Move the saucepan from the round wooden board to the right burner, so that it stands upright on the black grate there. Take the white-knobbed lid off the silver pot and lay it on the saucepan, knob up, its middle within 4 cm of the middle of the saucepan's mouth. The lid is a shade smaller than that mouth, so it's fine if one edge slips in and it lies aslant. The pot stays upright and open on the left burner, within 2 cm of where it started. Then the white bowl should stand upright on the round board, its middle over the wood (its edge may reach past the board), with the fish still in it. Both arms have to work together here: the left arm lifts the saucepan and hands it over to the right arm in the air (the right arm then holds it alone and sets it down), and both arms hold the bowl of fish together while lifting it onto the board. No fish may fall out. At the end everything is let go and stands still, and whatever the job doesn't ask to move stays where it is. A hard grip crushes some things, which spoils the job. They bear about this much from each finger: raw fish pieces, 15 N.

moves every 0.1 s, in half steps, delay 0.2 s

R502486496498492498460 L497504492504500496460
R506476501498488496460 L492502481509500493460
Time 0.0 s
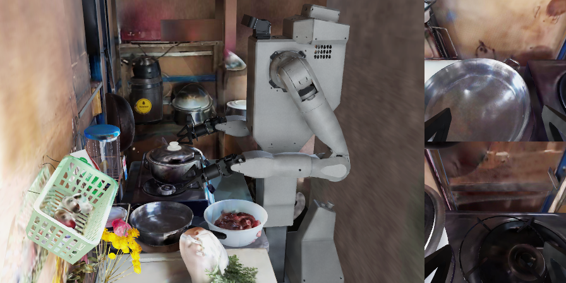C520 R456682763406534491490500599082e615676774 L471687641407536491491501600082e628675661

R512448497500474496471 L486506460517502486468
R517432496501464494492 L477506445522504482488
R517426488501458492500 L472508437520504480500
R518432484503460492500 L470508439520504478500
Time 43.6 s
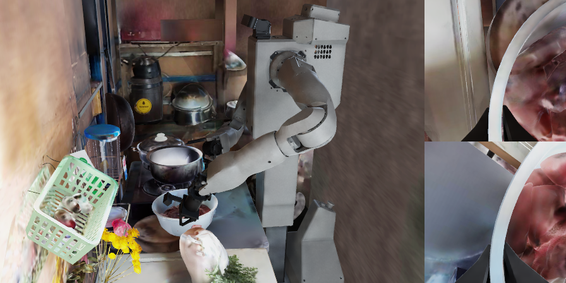C520 R496708642497592462418476448012e531677763 L467708596461588527504473596012e579606556

R439508484500508502490e506500462 L420510500501508506490e455562526
R463528488500506498490 L445534503502506502490
R485532492 L472534503
R493528493 L486530503
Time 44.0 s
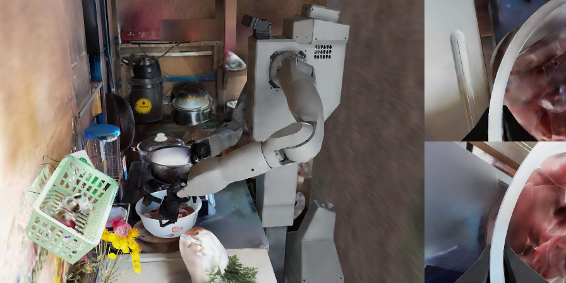C520 R483711639493592462415475453012e530676758 L451710595460587529510473596012e571617560

R496512496 L488514501
R500510498 L494512499
R500506500 L496508502
L498506502
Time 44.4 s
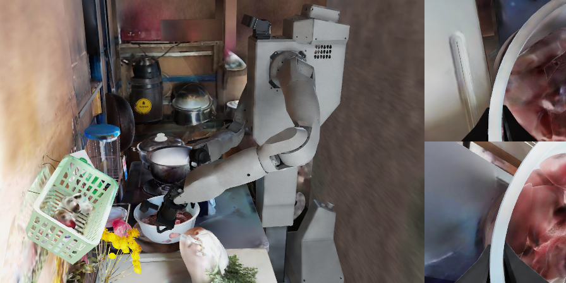C520 R481715638492592461415473454012e532677756 L450714595459587529511473596012e569621562

L498504502
hold
hold
hold
hold
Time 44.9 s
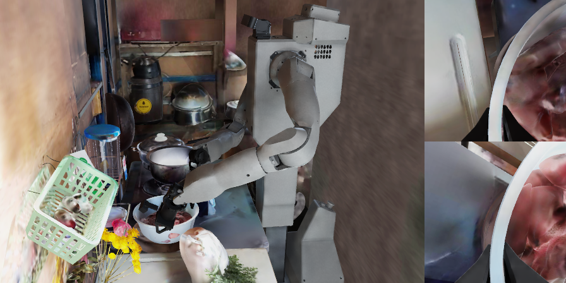C520 R481715638492592461415473455012e532677756 L449714595459587529511473596012e568621562

hold
R502500498500500500525 L500502500500500500525
R502500500500500500525 L500502502500500500525
R500500500500500500520 L500502504502502500520
R496500502 L505498511
R496500502 L503496506
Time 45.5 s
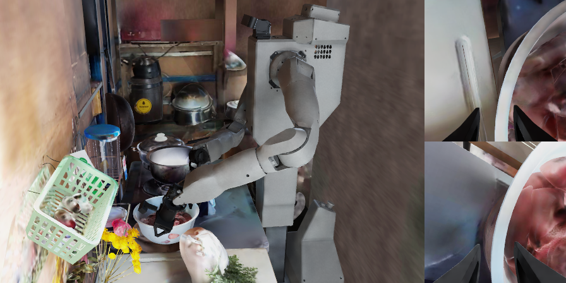C520 R482715638493592461415474455035e532677756 L449715594459587527511475596035e568622562

L502498502
hold
R499488506 L506484497
R501476510 L513470491
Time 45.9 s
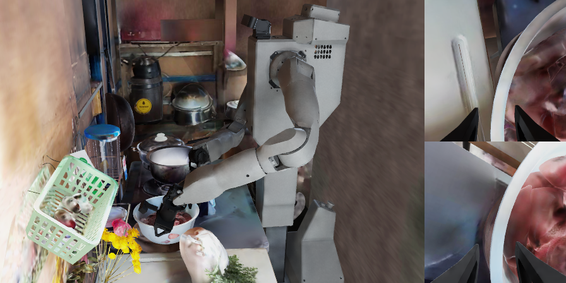C520 R482715638493592461415474455035e532677757 L449715595459587528511474596035e569621562

R504450522 L532446479
R503436534 L545426470
R509436547 L567430474
R515442554e508504543 L580442484
